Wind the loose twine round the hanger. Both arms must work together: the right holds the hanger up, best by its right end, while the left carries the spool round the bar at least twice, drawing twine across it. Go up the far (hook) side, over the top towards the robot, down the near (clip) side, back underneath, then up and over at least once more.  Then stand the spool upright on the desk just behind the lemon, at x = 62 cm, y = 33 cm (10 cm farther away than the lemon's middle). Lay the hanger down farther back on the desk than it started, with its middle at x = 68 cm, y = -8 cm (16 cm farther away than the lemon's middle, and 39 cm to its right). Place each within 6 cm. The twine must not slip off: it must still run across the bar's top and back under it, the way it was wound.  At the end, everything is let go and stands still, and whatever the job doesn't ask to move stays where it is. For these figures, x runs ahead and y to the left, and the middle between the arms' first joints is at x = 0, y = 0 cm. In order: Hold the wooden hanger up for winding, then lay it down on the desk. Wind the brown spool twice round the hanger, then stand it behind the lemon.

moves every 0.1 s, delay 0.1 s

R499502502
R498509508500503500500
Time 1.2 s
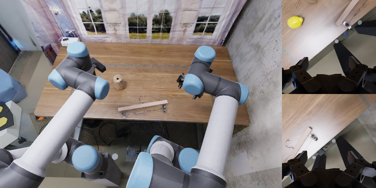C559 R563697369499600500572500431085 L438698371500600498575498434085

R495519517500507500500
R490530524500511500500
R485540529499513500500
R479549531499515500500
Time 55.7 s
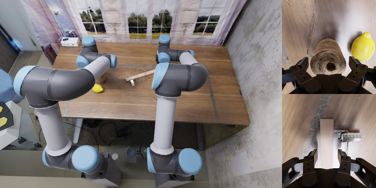C559 R539764468499600499537499407044 L424748443500600499482499402085

R500449501 L500450501
R500447501 L500448502
R500453501 L500454501
R500461501 L500461502
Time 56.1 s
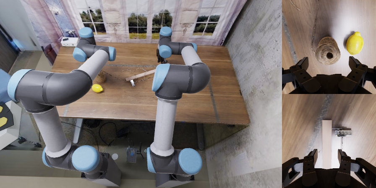C559 R539747468499600499537499407044 L424731444500600499482499402085

R500477501 L500477501
R500487501 L500487501
R500495501 L500495500
R500495501 L500495500
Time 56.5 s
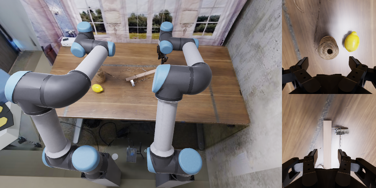C559 R539743468499600499537499407044 L424727444500600499482499402085

R500495501 L500496500
R500497500 L500496500
R500497500 L500497500
R500498500 L500498500
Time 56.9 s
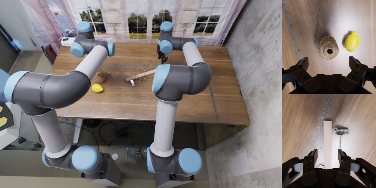C559 R539742468499600499537500407044 L424726444500600499482499402085

R500497500 L500498500
R500498500
R500498500
R500498500
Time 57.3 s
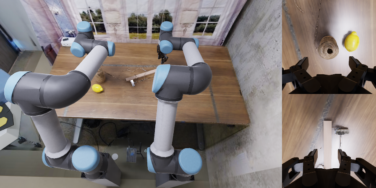C559 R539742468499600499537500407044 L424726444500600500482500402085

R500498500
R500498500
hold
hold
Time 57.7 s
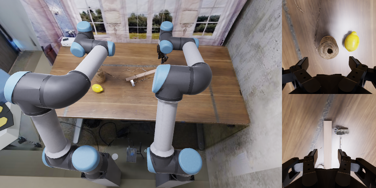C559 R539742468499600499537500407044 L424726444500600500482500402085

hold
hold
hold
hold
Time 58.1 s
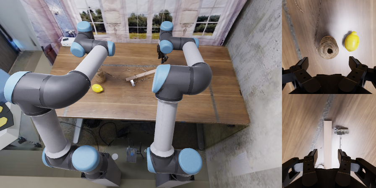C559 R539742468499600499537500407044 L424726444500600500482500402085

done
